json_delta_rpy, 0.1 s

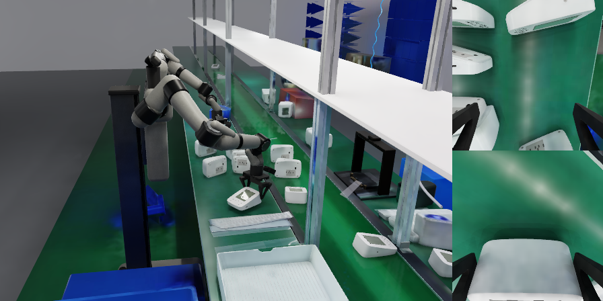R 399 -189 44, -8 -5 -100, 57 -82 -1, 90. L 287 241 172, 1 -20 -98, -100 -4 0, 90. Camera 73 -1745 820, 12 93 -34, 99 -13 0

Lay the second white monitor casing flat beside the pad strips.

{"right": {"position": {"x": -0.2, "y": -3.1, "z": -1.4}, "rotation": {"roll": 0.0, "pitch": 0.1, "yaw": -1.9}, "grip": 0.88}}
